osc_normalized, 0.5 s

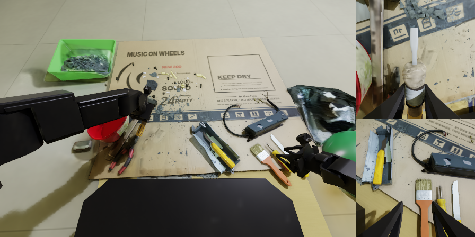R 402 -369 173, 56 36 -75, 54 -84 1, 43. L 569 171 152, 8 -9 -99, -29 -95 6, 26. Base. Camera 218 25 757, 50 0 -86, 0 -100 -1

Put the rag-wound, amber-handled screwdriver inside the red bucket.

[0.000, 0.000, 0.000, 0.000, 0.000, 0.000, 0.12, 0.000, 0.000, 0.000, 0.000, 0.000, 0.000, 0.68, 0.024, 0.153, 0.000]
